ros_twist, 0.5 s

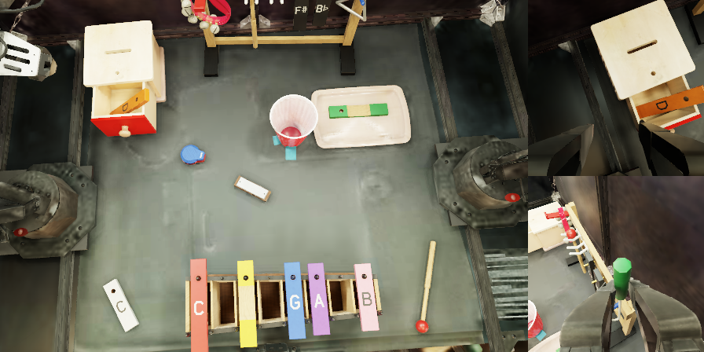R 336 -231 353, 44 80 -42, 88 -47 3, 13. L 216 390 236, 41 -15 -90, -34 -94 0, 42. Camera -201 6 854, 28 0 -96, -6 -100 -1

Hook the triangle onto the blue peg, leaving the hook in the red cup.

right_twist: {linear: {x: 0.001, y: 0.009, z: -0.011}, angular: {x: -0.03, y: 0.01, z: -0.25}}
right_gripper: {position: 0.000}
left_twist: {linear: {x: 0.000, y: 0.000, z: 0.000}, angular: {x: 0.00, y: 0.00, z: 0.00}}
left_gripper: {position: 0.043}
